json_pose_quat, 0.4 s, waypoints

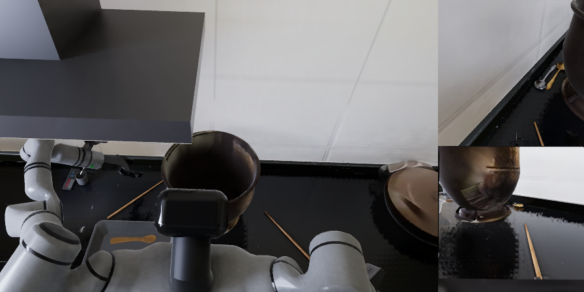R 219 -356 12, 72 53 -44, 60 -80 1, 6. L 489 256 128, 43 -58 -70, -80 -59 0, 66. Camera -202 -34 930, 71 -1 -70, 2 -100 3
{"right": {"position": [0.219, -0.356, 0.012], "rotation": [0.162, -0.805, -0.269, -0.503], "gripper": 0.006}, "left": {"position": [0.489, 0.256, 0.128], "rotation": [0.177, 0.822, -0.415, 0.348], "gripper": 0.066}}

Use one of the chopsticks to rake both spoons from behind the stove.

{"right": {"position": [0.244, -0.356, 0.049], "rotation": [0.154, -0.803, -0.311, -0.485], "gripper": 0.000}, "left": {"position": [0.489, 0.257, 0.128]}}
